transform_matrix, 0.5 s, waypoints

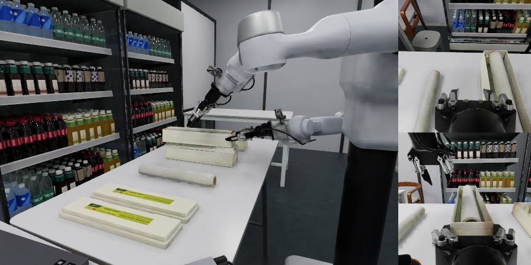R 487 -77 115, 97 1 -26, 1 -100 0, 79. L 618 14 185, 64 -1 -77, -1 -100 0, 53. Camera 250 886 353, 35 -91 -21, -93 -36 -1
right matrix: 0.260 0.015 0.966 0.487 0.003 -1.000 0.014 -0.077 0.966 0.000 -0.260 0.115; gripper: 0.079
left matrix: 0.770 -0.009 0.638 0.618 -0.004 -1.000 -0.009 0.014 0.638 0.004 -0.770 0.185; gripper: 0.053

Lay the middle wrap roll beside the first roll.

right matrix: 0.259 0.015 0.966 0.487 0.003 -1.000 0.015 -0.077 0.966 -0.001 -0.259 0.115; gripper: 0.039
left matrix: 0.771 0.004 0.637 0.617 0.003 -1.000 0.003 -0.075 0.637 0.000 -0.771 0.171
